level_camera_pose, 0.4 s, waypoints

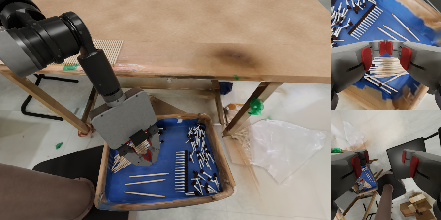R 57 216 -279, 28 96 7, -41 18 -89, 106. L -66 527 121, 22 92 -31, -81 0 -58, 12. Camera 562, -2 85 53, 100 2 0
R514554180528596507459518411106 L483632280522592469419500442012

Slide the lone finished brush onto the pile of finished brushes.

L483633280525593474419505441012
